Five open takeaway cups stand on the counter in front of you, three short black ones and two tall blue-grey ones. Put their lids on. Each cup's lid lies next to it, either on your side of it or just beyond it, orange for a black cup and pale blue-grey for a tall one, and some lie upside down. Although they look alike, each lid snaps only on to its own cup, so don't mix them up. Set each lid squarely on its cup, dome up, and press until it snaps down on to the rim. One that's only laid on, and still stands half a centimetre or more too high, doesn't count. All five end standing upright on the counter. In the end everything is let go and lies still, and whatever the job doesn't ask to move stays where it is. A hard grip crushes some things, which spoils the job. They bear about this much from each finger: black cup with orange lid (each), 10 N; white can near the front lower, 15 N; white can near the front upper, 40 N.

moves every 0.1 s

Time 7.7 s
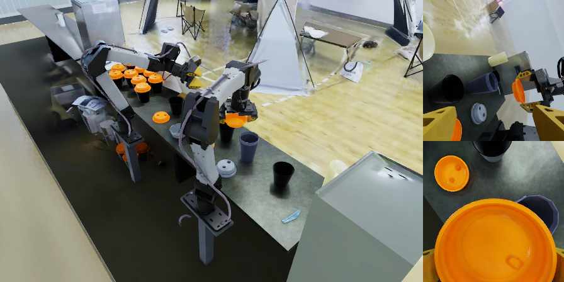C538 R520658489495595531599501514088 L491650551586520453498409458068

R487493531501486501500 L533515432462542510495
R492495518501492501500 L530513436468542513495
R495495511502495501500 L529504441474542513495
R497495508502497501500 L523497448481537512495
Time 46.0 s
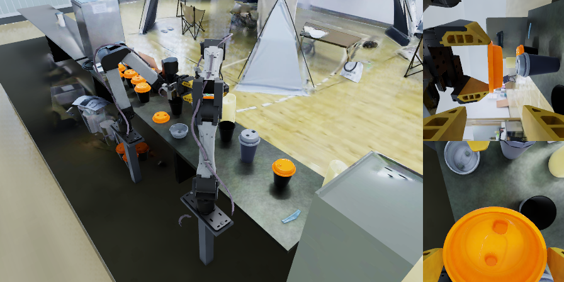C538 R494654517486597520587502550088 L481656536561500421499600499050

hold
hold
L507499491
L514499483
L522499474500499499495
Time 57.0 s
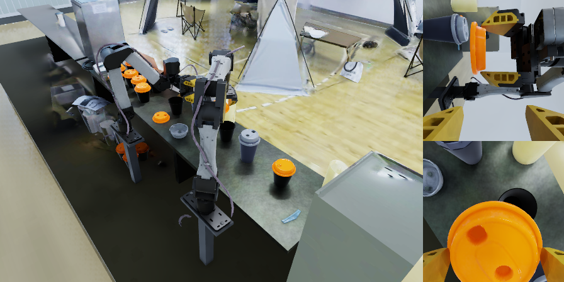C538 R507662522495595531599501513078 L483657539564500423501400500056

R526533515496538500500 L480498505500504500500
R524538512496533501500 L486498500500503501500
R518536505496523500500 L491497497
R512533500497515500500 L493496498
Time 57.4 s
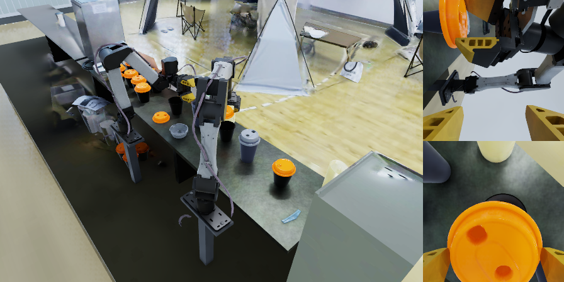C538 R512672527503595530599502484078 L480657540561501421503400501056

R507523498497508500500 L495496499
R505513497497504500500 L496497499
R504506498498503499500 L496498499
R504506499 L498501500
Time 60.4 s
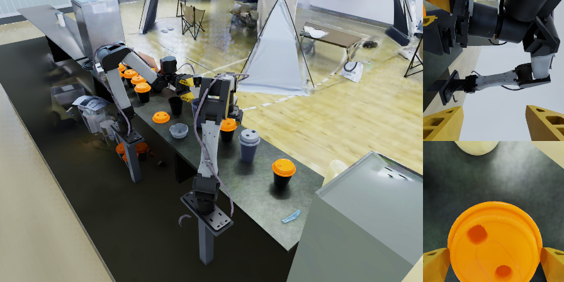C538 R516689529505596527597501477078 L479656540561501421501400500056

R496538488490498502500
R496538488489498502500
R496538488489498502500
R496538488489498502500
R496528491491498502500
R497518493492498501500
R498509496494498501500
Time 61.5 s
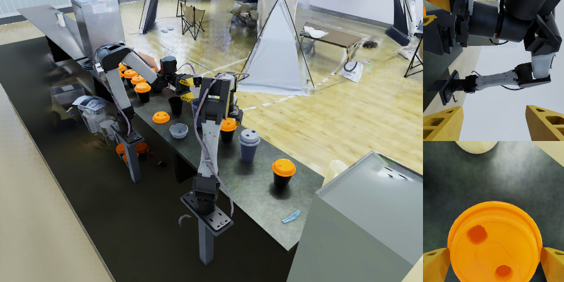C538 R516689529505597525597501477078 L479656540561501421501400500056

hold
hold
hold
R499500500499499500516 L495500500502495500538
R501499500500500500516 L491501500505491500538
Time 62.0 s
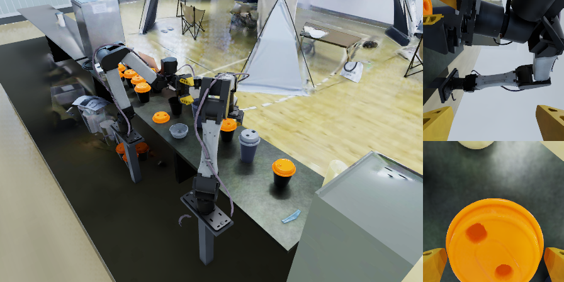C538 R516691528504597522597501477089 L478658540562503422509400503083

R501493501501500500509 L484498499515486497519
R501484502503500499500 L481496500526483493500
R500468500504501499500 L482501503538486491500
R501452501506501499500 L486505506546490491500
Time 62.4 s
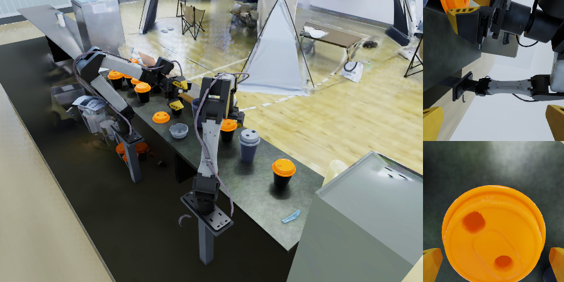C538 R515690526504598517597500477093 L468664537571523433525403493093

R505443490510509497500 L490508509550496493500
R508438479514518495500 L491509510551500494500
R511435463515527494500 L491513508550506497500
R513437452515534494500 L490515508548509500500
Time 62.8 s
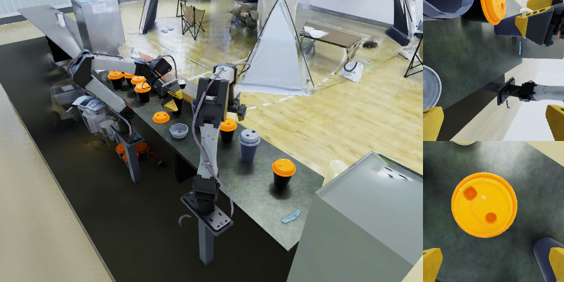C538 R517675519511597524593498464093 L462672538567553448531416454093

R514449454514533494500 L489516509545512502500
R513459459512531495500 L488515509543514503500
R511470468509525496500 L488515509541517504500
R509476475508520497500 L488514509540518505500
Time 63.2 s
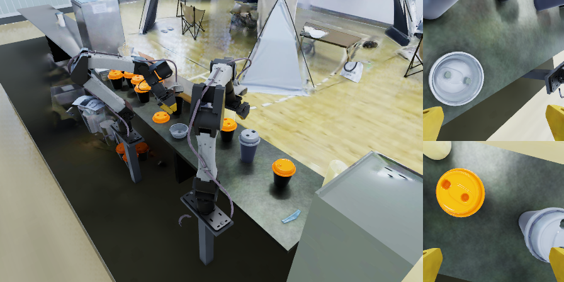C538 R520664508523594526581497441093 L455681537552577463528444422093

R506483484507514498500 L488515509538519506500
R504487489506509499500 L488516510536519507500
R503489492505506499500 L488517510534520508500
R502490493505504499500 L488517510533522509500
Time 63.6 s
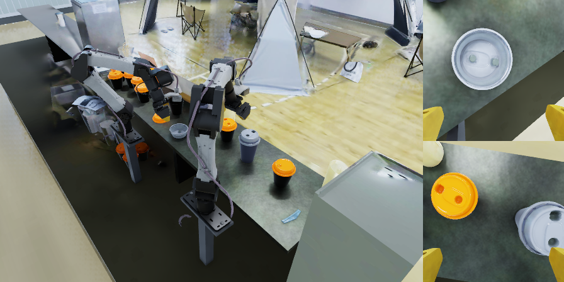C538 R521663506525593526576497435093 L448689537534592481513476404093

R501490493505503499500 L492521509528519508500
R501489493505503499500 L496524509524516506500
R501489496505503499500 L500525507516510503500
R501493498503502499500 L504524506510506501500
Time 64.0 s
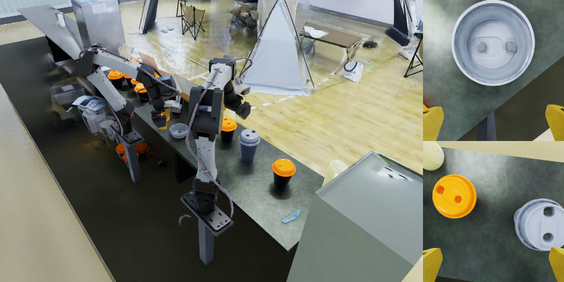C538 R521660504527592528575499434093 L446698539524597496499496400093

L505513504505503499500
L503505501503502499500
L503500499502502498500
L504499499502502498500
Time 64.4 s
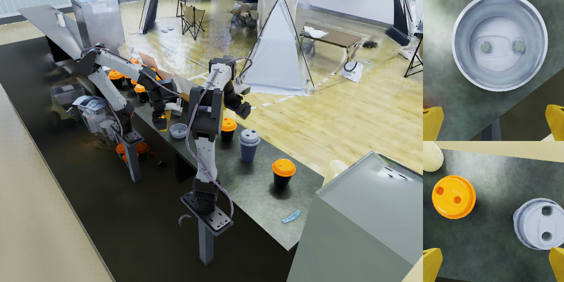C538 R521660504527592528574499433093 L446701540523597498498499400093

L504499499
L504499498
L503499499
L502499499
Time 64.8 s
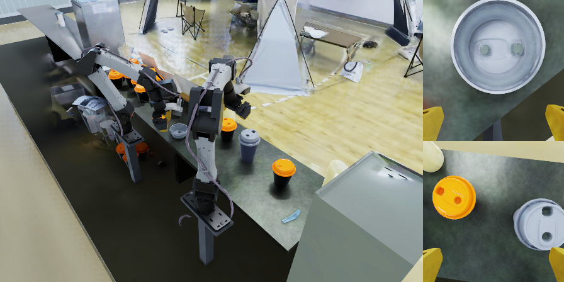C538 R521660504527592529574499433093 L447700539524597499496500400093

hold
hold
hold
hold
L509507497
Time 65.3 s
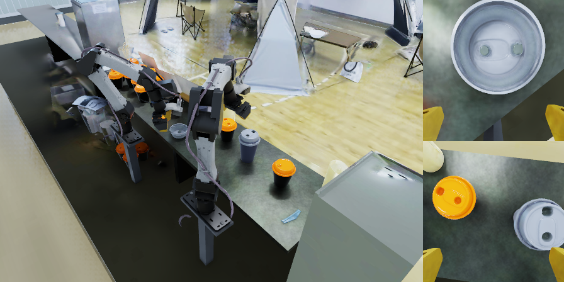C538 R521660504527592529574499433093 L448701539525597499496501400093

L517514495
L514519496
L508519499
L508510501499497500500
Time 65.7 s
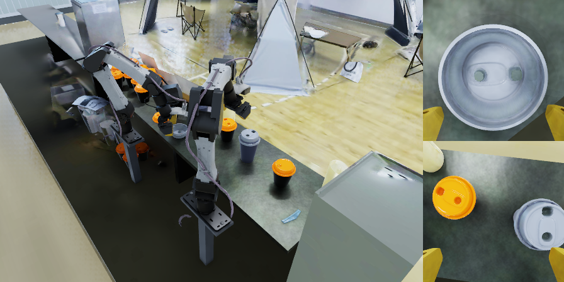C538 R521660504527592529574499433093 L453706538526597499494501400093

L511503501499497500500
L516500501499497499500
L522497502499497499500
L527493502499497497500
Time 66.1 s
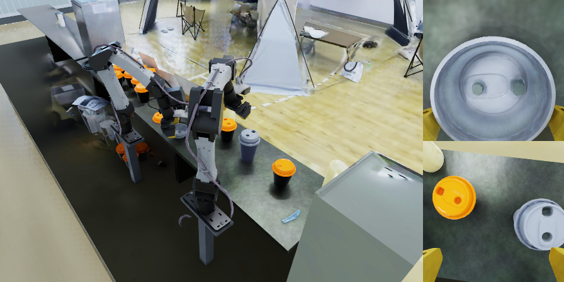C538 R521660504527592529574499433093 L457708538524597499494501400093

L527492502499497497500
L519493502499497498495
L513493502499497498495
L510493503499497497494
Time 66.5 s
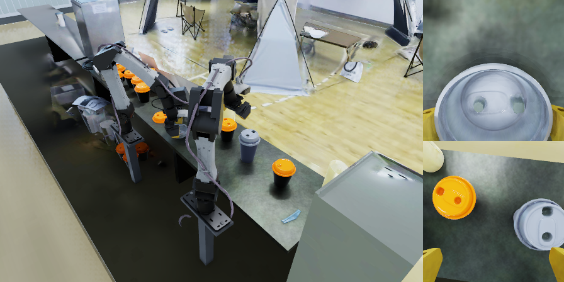C538 R521660504527592529574499433093 L460708537524597499494501400089

L509493503499497497494
L509493503499497497494
L509493502499497497495
L508494502499498498507
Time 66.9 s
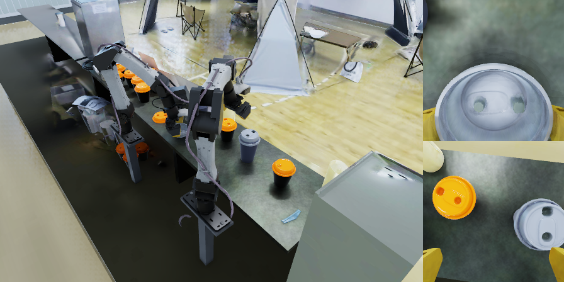C538 R521660504527592529574499433093 L462707538526597500495501400088

L501498500499499500500
L495503497500501502500
L494505497
L494505498
L494505499
L494504499
L494504498
L494504498
L494504499
L495504499
L494504499
L495504499
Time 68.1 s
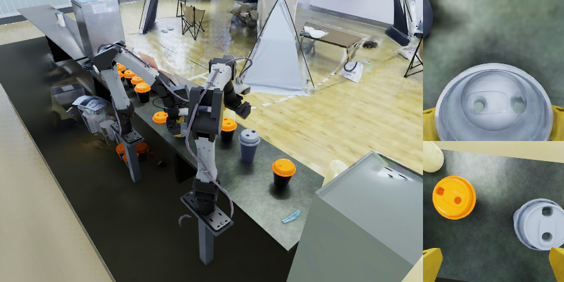C538 R521660504527592529574499433093 L462707538526597500496501400088

L495503499
L497502499
L498501499
hold
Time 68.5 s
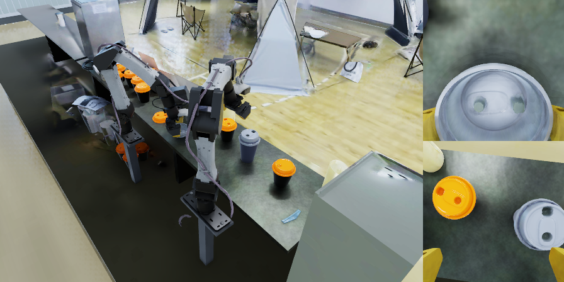C538 R521660504527592529574499433093 L461707538525597500496501400088

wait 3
R498500504504501503495 L501488501
R495500507508502507495 L501476501500501500500
R490499512513503514494 L510453505499505497500
R485497514518504520494 L521433509499509492500
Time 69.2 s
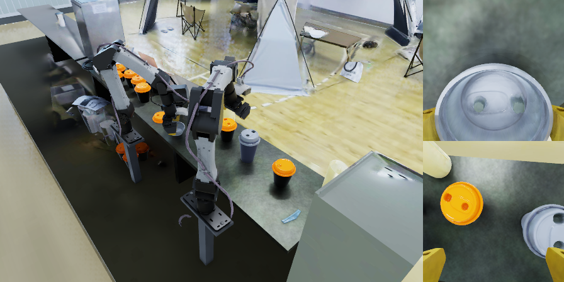C538 R521661508523591536573508432086 L457702539516599500494501400088

R479493519525505527494 L528416512498515489500
R473492521528504532494 L527410514498518490500
R469492523528501537494 L528411517498521491500
R466493523527498540494 L529414520497522491500
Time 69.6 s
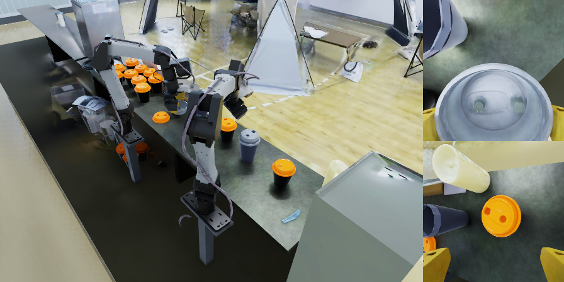C538 R518661517504578562562546437077 L462675544518598497480500402088

R464493523526493542494 L530432525498522492500
R462491521525489543494 L530446528498521493500
R461490520523484544494 L525463524498517494500
R460489518521480544494 L522473519498514494500
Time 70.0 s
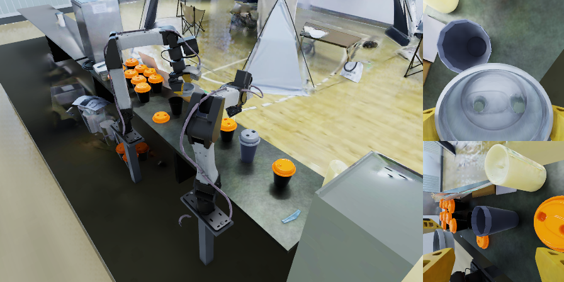C538 R512658527476550583544582464069 L470660553519598493465500406088

R461494518517474543494 L514482509498510495500
R461502516512469542494 L510487504498507495500
R462504513507464538494 L507490501498504495500
R463504509502459534494 L506491501498502495500
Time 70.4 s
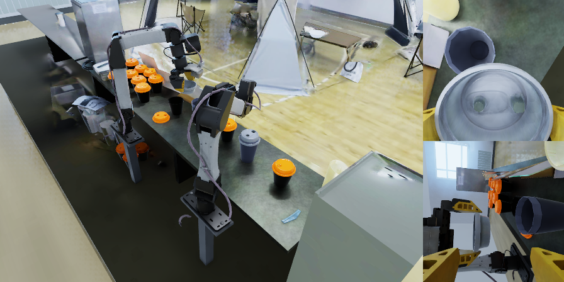C538 R505657537443516580520598495060 L471658554519598491459500409088

R465502507498461526500 L506491502498501496500
R468494508498464519500 L505491502498500496500
R469488507499473512500 L505493501499500496500
R468490506497481508500 L503496500
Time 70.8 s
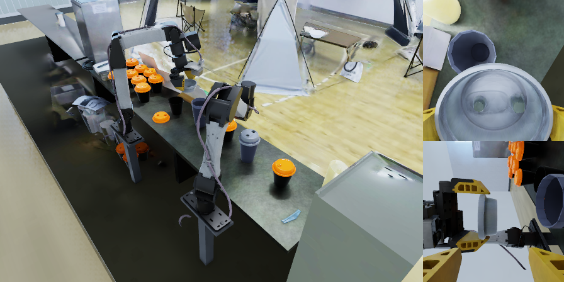C538 R497658542421502561503600501058 L472657555521597490459499409088

R477494502495488506500 L502497500
R488494501497492504500 L502497501
R495495501498495502500 L502498501
R496496501499496501500 L501498501
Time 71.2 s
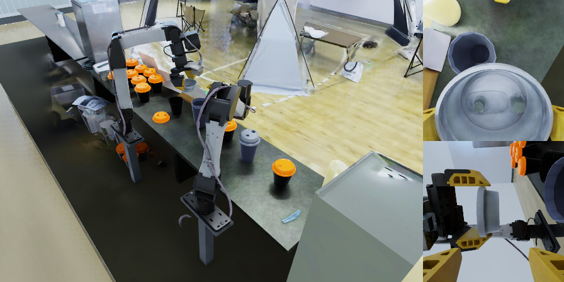C538 R494657542418501557500600498058 L472656555522597489458499409088

R496496501500496501500
R497496501500496501500
R497497501499497501500
R497499500
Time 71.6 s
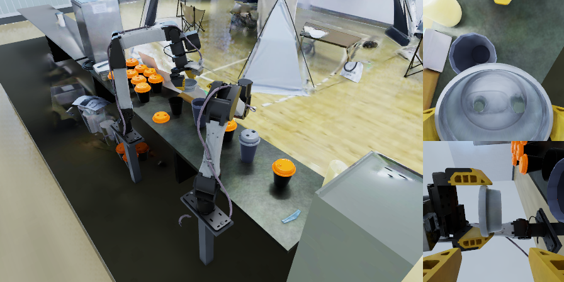C538 R494656542417500555499600498058 L472656555522597489459499409088

R497500500
hold
hold
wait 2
R491498507
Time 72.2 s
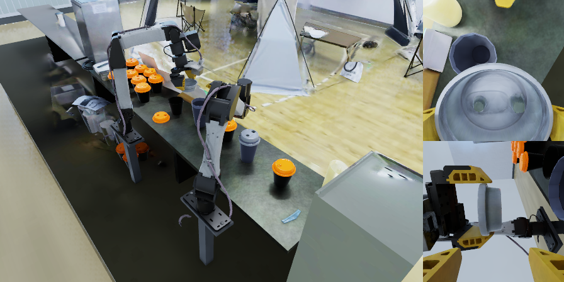C538 R493656542416500554499600497058 L472656555523597489459500409088

R481496513
R472494519501501500495
R471494523500502500495
R475497523500504500494
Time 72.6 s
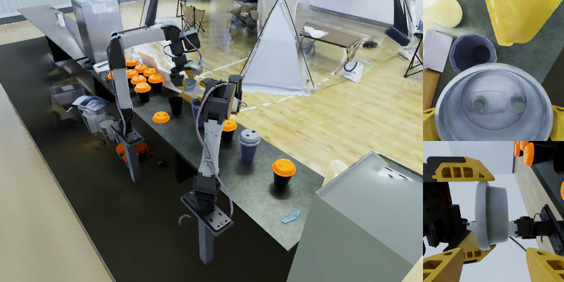C538 R482655547413500550499600498053 L472656555523597489459500409088

R479498522500505500494
R484500520500505500494
R486501519500505500494
R493501514500505500494
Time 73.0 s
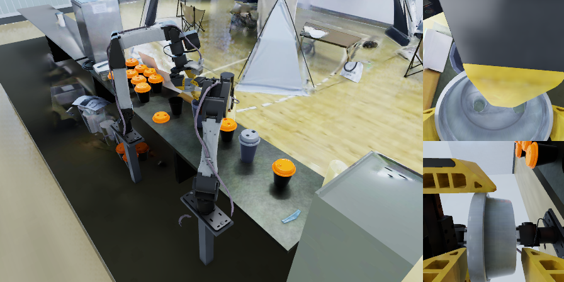C538 R475655552414500551499600498044 L472656555523597489459500409088

R499501509500504500494
R503500506500504500494
R504500505500504500494
R504500504500503500494
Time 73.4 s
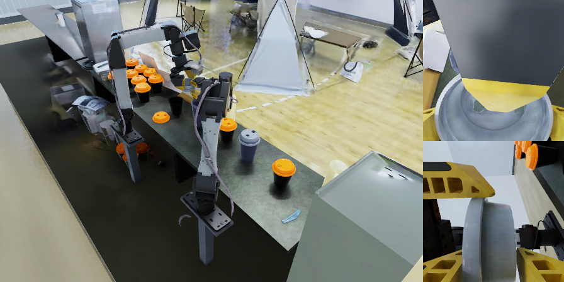C538 R474655553414500552499600498035 L472656555523597489459500409088

R504500504500503500494
R503500503500502500494
R503499502500502500494
R503499502500502500494
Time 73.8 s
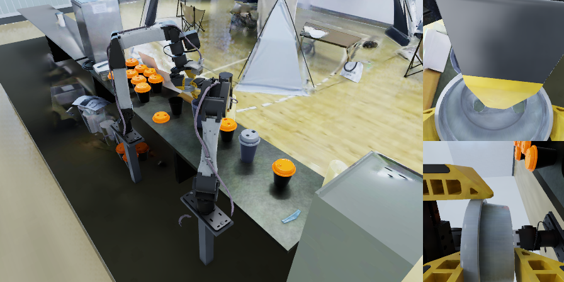C538 R474655553415501552499600498031 L472656555523597489459500409088

R503499502500502500495
R502499502500502500507
R502499502
R502499502
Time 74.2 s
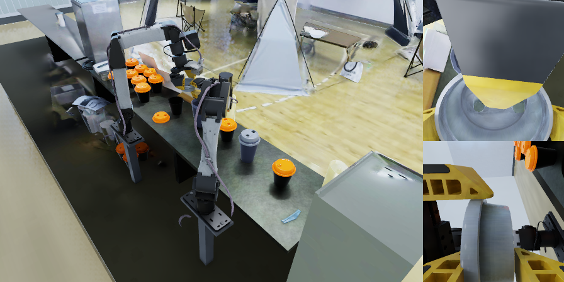C538 R474655553415501552499600498030 L472656555523597490459500409088

R502499502
R502499501
R502499501
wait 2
L500501499499501501514
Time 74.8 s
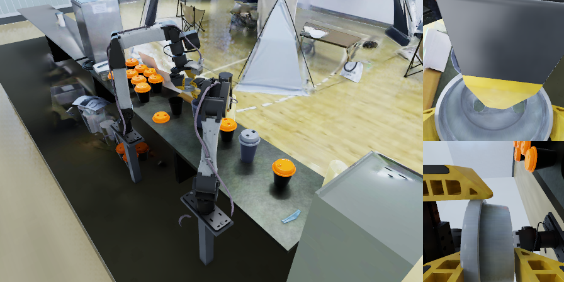C538 R474655554415501553499600497030 L472656555523597490459500409088

L500501499499500501506
hold
R499499498
R498499498
R498499498
R499499498 L495494501499500500500
R499499498 L490488504499500499500
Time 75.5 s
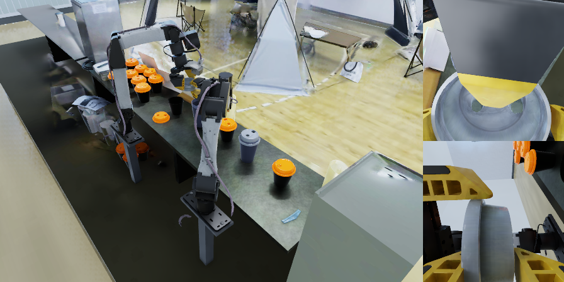C538 R475655554416501554499600497030 L472656556522597490459500409093

R499499498 L483478508498501497500
R499499498 L480468510498501493500
R499499498510499493500 L483466509500502491500
R499499498521498487500 L488468506501503490500
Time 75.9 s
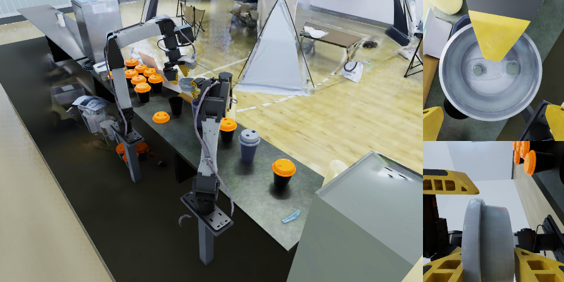C538 R475656554416501554501600500030 L464650559522597487461497408093

R499498498537498476500 L495478503501503492500
R498498498550498468500 L500486502501503494500
R498497498561498461500 L501489500501502495500
R499496497567498458500 L501490500501502496500
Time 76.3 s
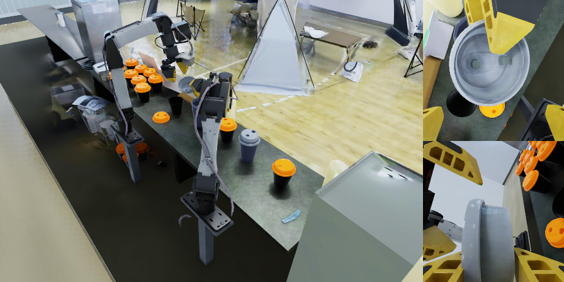C538 R475656554416502554528586541030 L463648559524596487460497409093

R499496498571498455500 L501490501501501496500
R499496498573498454500 L502490501501501496500
R498496497575498453500 L501493500501501497500
R498496497575498452500 L500495500
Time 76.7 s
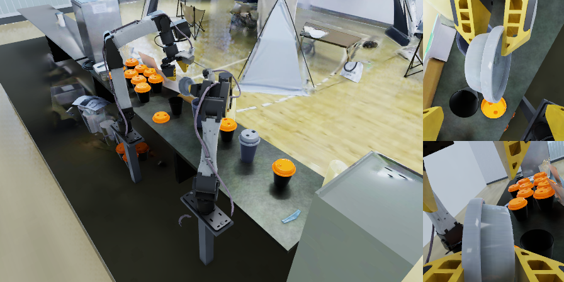C538 R475656554416502554553524581030 L464646559526596487459499409093

R498496497576498452500 L499497500
R499496497576498452500 L500498500
R499496497575498453500
R499496497574498454500
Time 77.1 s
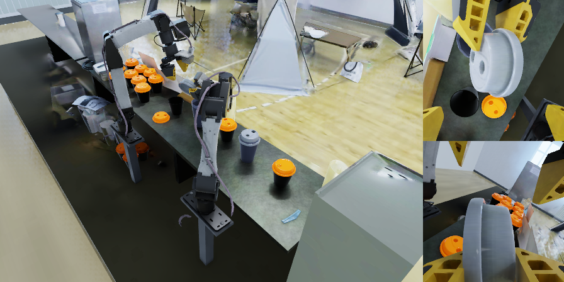C538 R475656554416502554544443570030 L464646559527595487458499409093

R498496497569498457500 L501502499
R498497497564498459500 L503504499
R498497497554498466500 L505506498
R499497497545498471500 L507509497
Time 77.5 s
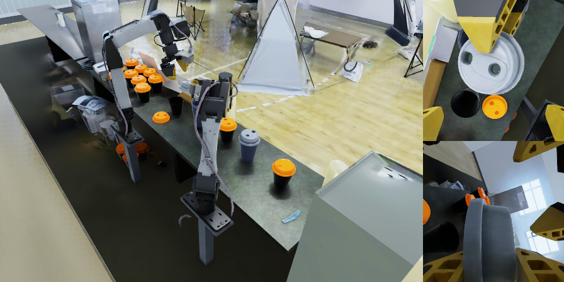C538 R475656554416502554513404524030 L464645559528595488458500409093

R499497496530498481500 L505510497
R498497496519498489500 L502510497
R498496496510498494500 L501509497
R498497496506498497500 L501508497
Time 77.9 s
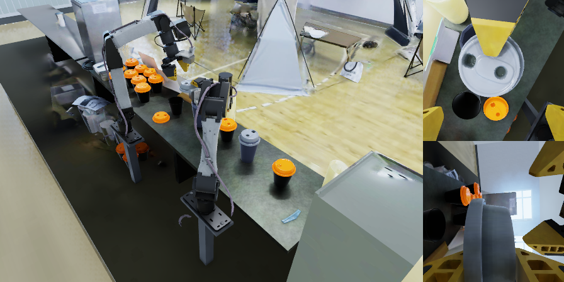C538 R475656554416502554501400505030 L465646560528595488459501409093

R498498496504498498500 L501508497
R498498496 L501508497
R498498497 L501506497
R499498497 L501504499
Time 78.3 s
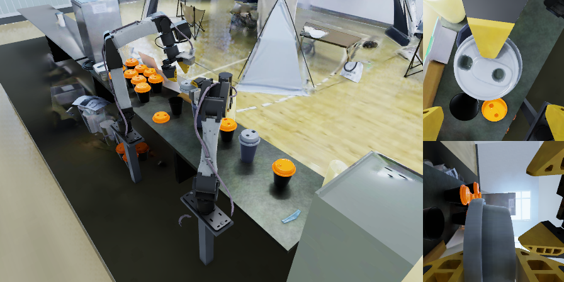C538 R475656554416502554500400503030 L465648559527595487459499409093

R499498497 L501502500
R499499497
R499499498
R499499498
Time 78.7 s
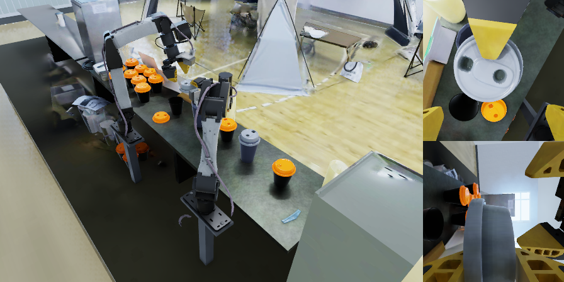C538 R475656554416502554500400502030 L465648559527595487459499409093

hold
hold
hold
L507506499
L514510498
